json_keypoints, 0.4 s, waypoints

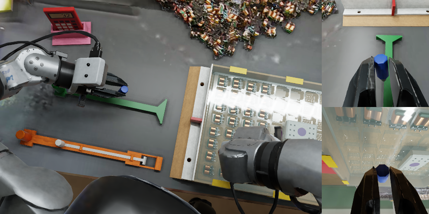R 254 -165 63, 21 -50 -84, 91 41 -2, 15. L 230 177 72, 32 -79 -52, -94 -34 -5, 15. Camera 100 17 724, 20 11 -97, 47 -88 0
{"right": {"points": [229.1, -104.6, 164.1, 238.1, -172.2, 63.8, 269.7, -158.1, 63.1]}, "left": {"points": [192.2, 271.8, 135.0, 213.7, 170.6, 71.7, 246.9, 182.8, 73.3]}}

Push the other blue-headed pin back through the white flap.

{"right": {"points": [228.5, -105.2, 165.0, 243.8, -169.2, 64.0, 264.5, -159.8, 63.8]}, "left": {"points": [206.2, 266.6, 124.7, 240.8, 164.2, 71.8, 259.3, 171.8, 72.9]}}
